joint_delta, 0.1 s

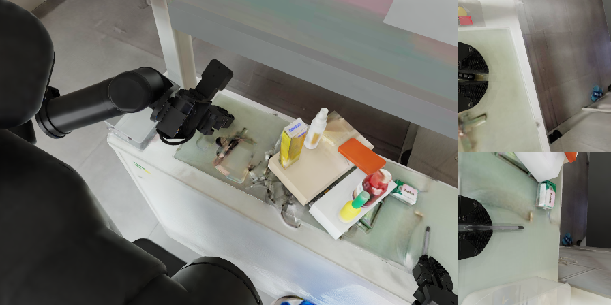R joints 48 -46 -31 -102 -47 14 17, 346 -548 18, 79 6 -61, 9 -100 1, 5. L joints -26 19 -47 -106 71 51 65, 468 6 20, 65 -10 -75, -23 -97 -8, 10. Camera 35 -246 706, 43 24 -87, 49 -87 0

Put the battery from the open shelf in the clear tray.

R535517463464508483504495 L501497507473529522538490
